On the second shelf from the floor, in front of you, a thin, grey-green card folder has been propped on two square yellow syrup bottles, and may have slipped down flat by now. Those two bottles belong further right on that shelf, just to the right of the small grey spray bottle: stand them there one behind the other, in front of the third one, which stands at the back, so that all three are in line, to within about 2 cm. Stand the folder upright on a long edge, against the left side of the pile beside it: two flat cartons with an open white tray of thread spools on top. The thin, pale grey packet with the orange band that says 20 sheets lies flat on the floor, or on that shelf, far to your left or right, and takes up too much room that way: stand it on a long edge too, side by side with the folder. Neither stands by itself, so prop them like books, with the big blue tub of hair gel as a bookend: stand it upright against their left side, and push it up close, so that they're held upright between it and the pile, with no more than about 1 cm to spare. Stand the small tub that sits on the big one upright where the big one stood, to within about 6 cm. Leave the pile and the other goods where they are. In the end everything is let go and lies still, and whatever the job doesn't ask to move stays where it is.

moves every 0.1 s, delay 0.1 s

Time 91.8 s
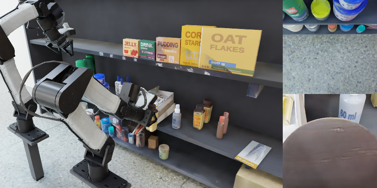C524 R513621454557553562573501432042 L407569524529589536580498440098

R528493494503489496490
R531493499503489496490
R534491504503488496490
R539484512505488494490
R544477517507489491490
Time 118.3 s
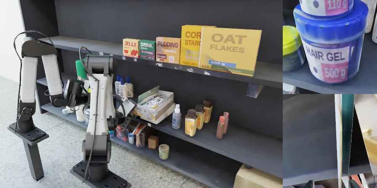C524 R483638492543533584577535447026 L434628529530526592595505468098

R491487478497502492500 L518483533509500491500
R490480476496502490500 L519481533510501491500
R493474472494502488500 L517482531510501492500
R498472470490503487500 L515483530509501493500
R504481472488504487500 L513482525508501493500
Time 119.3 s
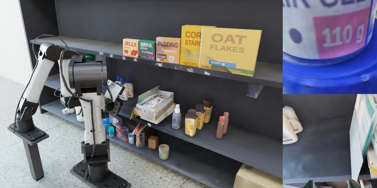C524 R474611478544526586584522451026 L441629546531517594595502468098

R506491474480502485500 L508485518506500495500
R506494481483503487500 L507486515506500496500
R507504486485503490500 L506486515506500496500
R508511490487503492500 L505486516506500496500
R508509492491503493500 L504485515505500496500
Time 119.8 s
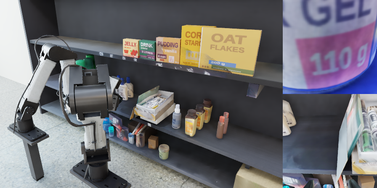C524 R474607473546532583586508450026 L443629549532515594595502468098

R507503495494503494500 L503485512505500496500
R507501496496503495500 L502486510505500496500
R507501496496503496500 L502486509505499496500
R505499497497503497500 L502486509505499496460
R504498498498502498500 L502486509505499496460
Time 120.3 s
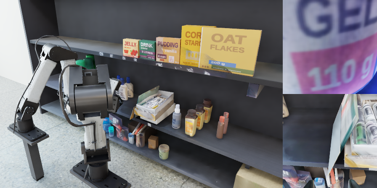C524 R475608471548534581586502448026 L443628550532514594595502467083

R503497500 L502487508504500497460
R501498500 L502487507504499497460
L502488505504499497460
L501482502504499497490
L501478500503499496490
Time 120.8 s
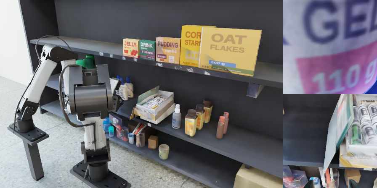C524 R476608471549534580585501447026 L444628551532514594594502467083

L501475498503500496490
L501473497503500496490
L501470496503500496490
L501468496504500495490
L500465495504500495490
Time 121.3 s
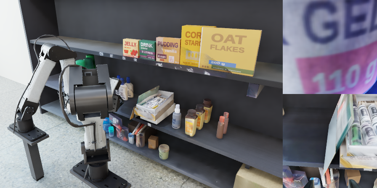C524 R476608471549534580585501447026 L444628551532517593594504467083

L500463495505499494490
L500464495506499493490
L500465496507499491490
L500464496507499491490
L500464496507499491490
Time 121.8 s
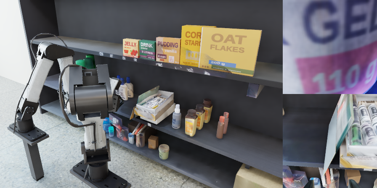C524 R476608471549534580585501447026 L444628551532519593594506467083

L500464496507499491490
L500464496507499490490
L501466497507499490490
L502470499507499491490
L501478501505499493490
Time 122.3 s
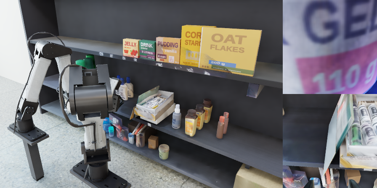C524 R476608471549534580585501447026 L444622550532515593594504467083

L499487501503499495490
L499494501502499497490
L499498500
hold
L500502500
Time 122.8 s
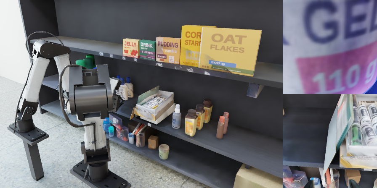C524 R476608471549534580585501447026 L443618550531510594595501468083

L501503500
L501503500
L501503500
L501503500
L501503500
L501503500
L501503500
L508503492499508500490
L516503483499516501490
L523503476500522501490
L528500472500527500490
L533494470502529499490
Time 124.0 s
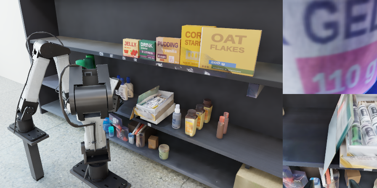C524 R476608471549534580585501447026 L446622545544514589590501456083

L534490470503530498490
L535488470504530498490
L536485470505531497490
L536484471506531497490
L537484472506531497490
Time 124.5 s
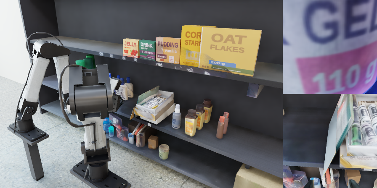C524 R476608471549534580585501447026 L457624535570517570571498430083

L537485474507531496490
L538485476507531496490
L540487478507531496490
L539492479506531498490
L537499479504530499490
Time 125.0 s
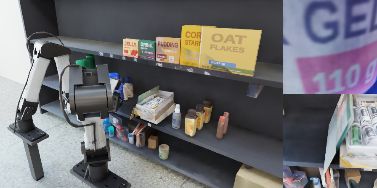C524 R476608471549534580585501447026 L470620526590511543543498410083

L535504478503530501490
L525508484502523502490
L522510484502521503490
L520511485501520504490
L521511486501520504490
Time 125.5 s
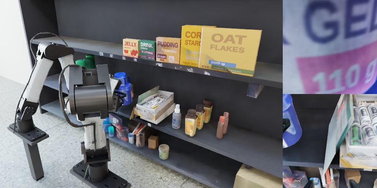C524 R476608471549534580585501447026 L479618520598508518518499402083

L515510490501516503490
L513511490501514503490
L511513490500513504490
L512513492500512504490
L512512493500512503490
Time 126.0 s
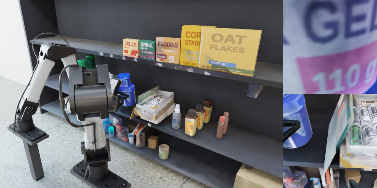C524 R476608471549534580585501447026 L484618517600508505505500400083

L512512493501512503490
L511513493500512503490
L510513493500511504490
L507512494500509504490
L505512495500507504490
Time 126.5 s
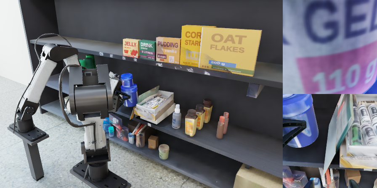C524 R476608471549534580585501447026 L486618516600507497497500400083

L504512496500506504490
L504512497499505504490
L504511498499505503490
L504511498500505503490
L503510498500504503490
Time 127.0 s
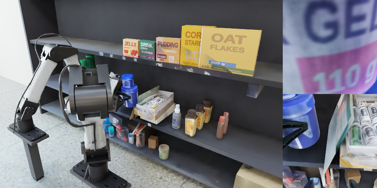C524 R476608471549534580585501447027 L487619515600508494494501400083

L501508498499502503490
L500505499
L500502500
hold
hold
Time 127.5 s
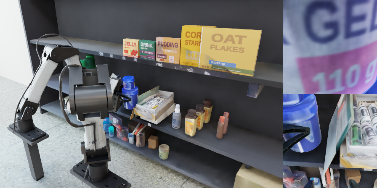C524 R476608471549534580585501447027 L487621514599511492492499400083

hold
L502507499502500501490
L505514497503500502490
L508517495504500503490
L510517492504500504490
L509510493503499502490
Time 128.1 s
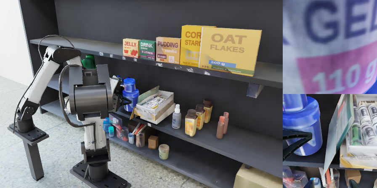C524 R476608471549534580585501447027 L489626513599514491490501400083

L510504494502498501490
L509501496502497500490
L508500499502497500490
L508501498501497500490
L509502497
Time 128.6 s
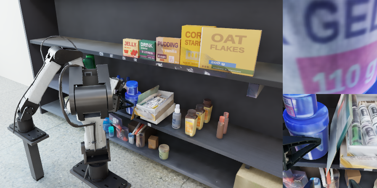C524 R476608471549534580585501447027 L491627511598515490490503401083

L509504495
L507506496
L505508497
L503506499
L502504500
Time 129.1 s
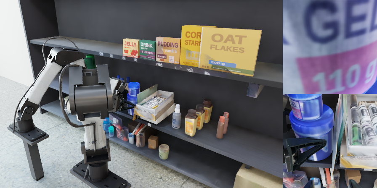C524 R476608471549534580585501447027 L494628510598515490490503401083

L501504499
L501504499
L501504499
L500504500
L499504500
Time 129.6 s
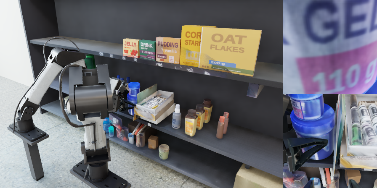C524 R476608471549534580585501447027 L494628510599514492491504400083

L499504499
L499504499
L498504499
L498504499
L498504499
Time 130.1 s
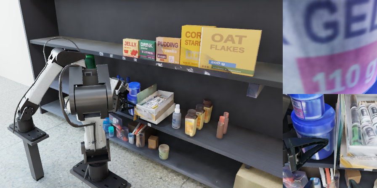C524 R476608471549534580585501447027 L494628510599514493492504400083

L498504499
L498504499499500501516
L498504499499500501516
L498504499499500501514
L497512499497500505500
L497516499496500507500
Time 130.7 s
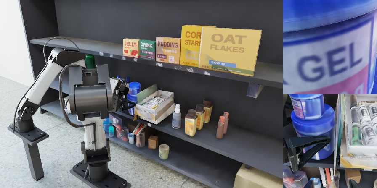C524 R476608471549534580585501447027 L495625510599509493492508401098

L497516499496500507500
L484512500495500507500
L472506502495500506500
L471487503496500504500
L478461507498501501500
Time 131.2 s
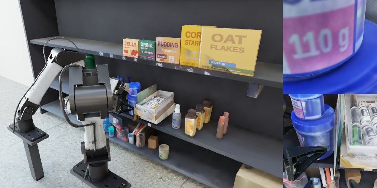C524 R476608471549534580585501447027 L489631509598517493493501400098

L491443506
L496445502499503499500
L504465499497503501500
L512479500495502503500
L518486500496502502500
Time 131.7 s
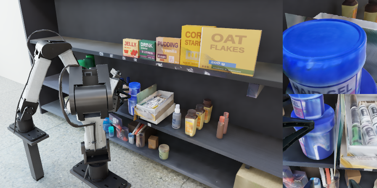C524 R476608471549534580585501447027 L488614511599514494493503400098

L519488499497501501500
L515491498497501501500
L512496501497500502500
L510499503497499502500
L508500503497499502460
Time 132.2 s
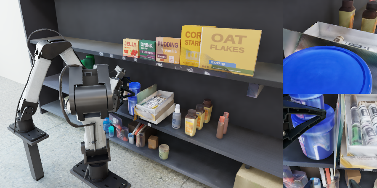C524 R476608471549534580585501447027 L494610510599514491490503401098

L506501502497499502460
L504503503497499502460
L504503503497499502460
L504503502497499502460
L504503502497499502460
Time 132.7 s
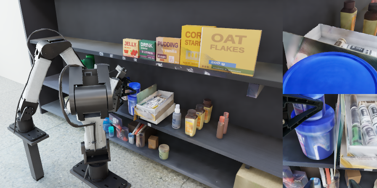C524 R476608471549534580585501447027 L494610511599514492491503400060

L503503502497500501460
L499495501
L495488501
L495488501
L495489501
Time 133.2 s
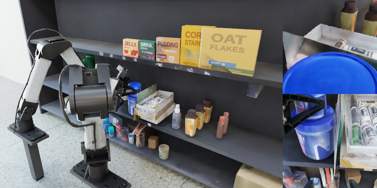C524 R476608471549534580585501447027 L495610511599515492491501400060

L495489501
L495489501
L495489501
L495489501
L496489500
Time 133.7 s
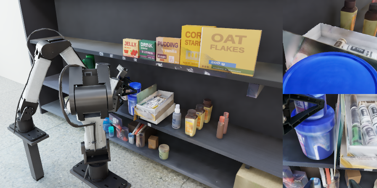C524 R476608471549534580585501447027 L495610511598516491491500400060

L497490500
L498490500
L498490500502500497490
L498491501502500497490
L498492500502500497490
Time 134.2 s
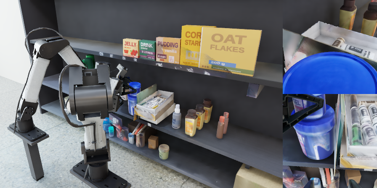C524 R476608471549534580585501447027 L494608511598517491492499400060

L499495500
L500497499
L501497500
L501497500
L501498499
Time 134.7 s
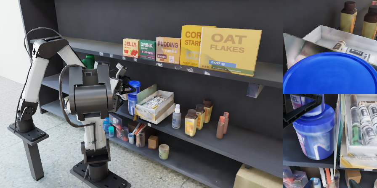C524 R476608471549534580585501447027 L494607511598516492492500400060

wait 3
L500502499
L500502499
L500502499
L488502505500494501490
L477502511500489501490
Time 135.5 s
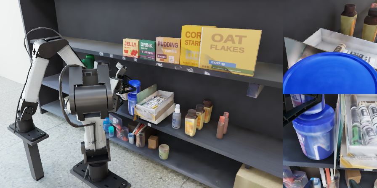C524 R476608471549534580585501447027 L494607510599515492492500400060

L467500518500483500490
L465492527501478498490
L465492531502475498490
L465494532502474498490
L466498534502474498490
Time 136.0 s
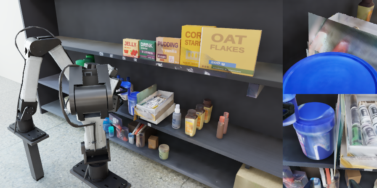C524 R476608471549534580585501447027 L479610515598518512512498401060

L466502536502474498490
L468506538502473498490
L469507539502473498490
L470508539503473498490
L470511539503473498490
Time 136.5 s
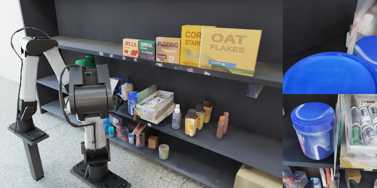C524 R476608471549534580585501447027 L467614525591518537538499408060

L469517539502473499490
L468524539500473500490
L467526538499473501490
L466524538500473500490
L467522535500474500490
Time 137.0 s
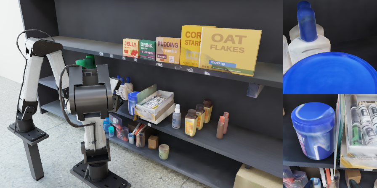C524 R476608471549534580585501447027 L457620536577518561562499421060

L469521532501476500490
L475516525501481500490
L479517520501485500490
L483517517501488500490
L485519515500489500490
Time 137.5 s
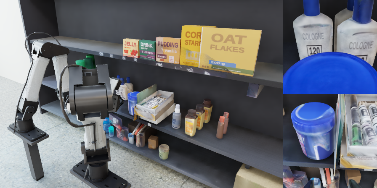C524 R476608471549534580585501447027 L450626544565518574575500434060

L488515513500491501490
L490511512501493500490
L492510511502494500490
L493513511501495500490
L494514510501495500490
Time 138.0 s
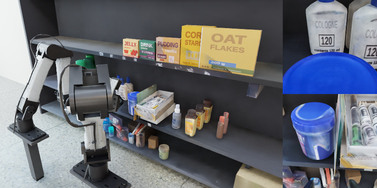C524 R476608471549534580585501447027 L448630545562519576577500436060

L495512510501495500490
L496510510502496500490
L497506510502496499523
L497503511502496499523
L499500510503496499520
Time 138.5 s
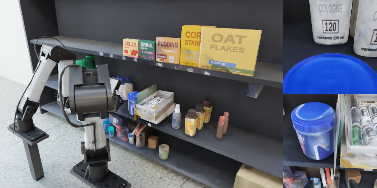C524 R476608471549534580585501447027 L447633546562519576578500437081

L498504509501496500500
L497508507500496501500
L497510507500496502500
L496510506499497502500
L496508504499497502500
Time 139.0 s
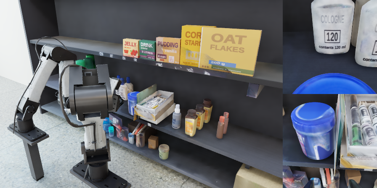C524 R476608471549534580585501447027 L447633547561517577579500438081

L497503503
L499502501
L500503500
L500503499
L500502499
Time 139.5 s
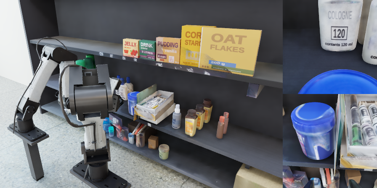C524 R476608471549534580585501447027 L446634548559518579580500440081

hold
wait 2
L495494492497501502500
L490488485494501504500
L484480477492501506500
L482474474491501507500
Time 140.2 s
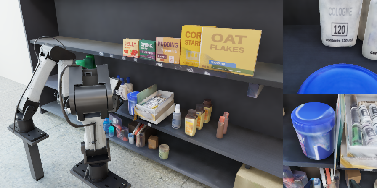C524 R476608471549534580585501447027 L444630546559521578580500440081

L478472469489501508500
L474477464486500511500
L471480460484500512500
L471486458482500514500
L477510466482500514500
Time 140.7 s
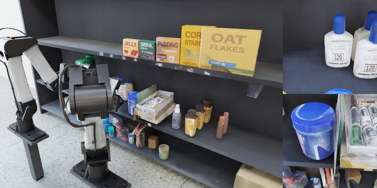C524 R476608471549534580585501447027 L436605536558522578580500440081

L485529476482500514500
L492536486485500511500
L495525491490500507500
L498512494494500503500
L499508495496501502500
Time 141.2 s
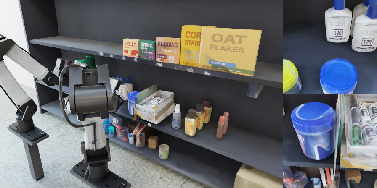C524 R476608471549534580585501447027 L432611532555538575580501440081

L500505496497501501500
L501500497
L502498498
L502496499
L502495500
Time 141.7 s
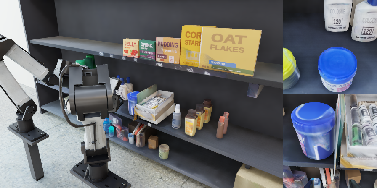C524 R476607471549534580585501447027 L432613530554542573580500440081

L501495500
L501495501
L501495501
L501496501
L501497501
L501497501
L501497501
L501497501
L501497501
L501497501
L501497501
L501498501
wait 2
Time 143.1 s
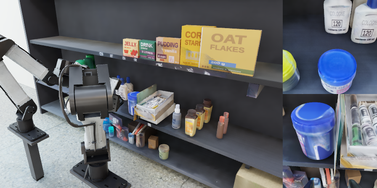C524 R476607471549534580585501447027 L432612531554541573580500440081

hold
hold
hold
hold
hold
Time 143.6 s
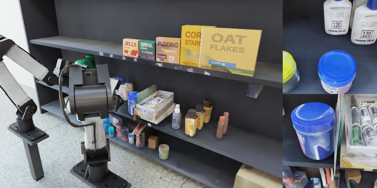C524 R476607471549534580585501447027 L432612531555541573580500440081

done
